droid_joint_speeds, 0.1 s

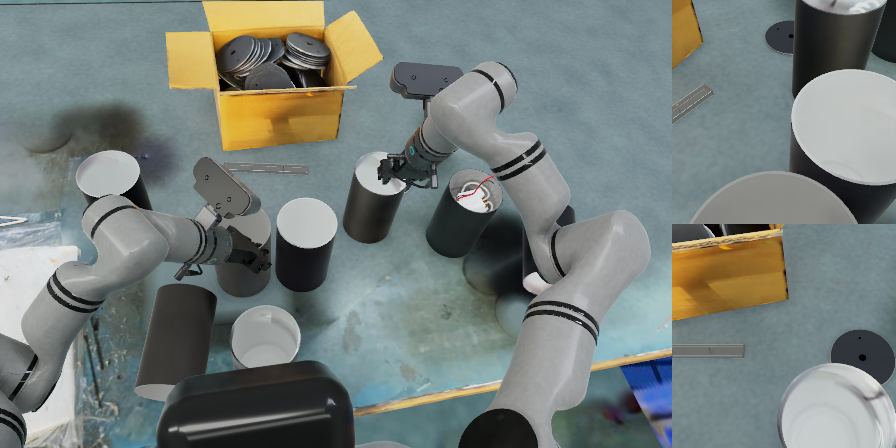R joints 61 65 -99 -75 -113 -100 216, 477 -294 226, 38 -3 -92, -13 -99 -2, 37. L joints -61 -111 93 91 135 90 -181, 409 -50 149, 33 -49 -81, -83 -56 -1, 9. Camera -19 -9 889, 52 -20 -83, -19 -97 12

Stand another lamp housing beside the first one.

[0.10, 0.00, -0.03, 0.21, -0.04, -0.02, -0.03, 0.42, -0.01, 0.01, -0.01, 0.00, -0.01, 0.01, -0.01, 1.00]
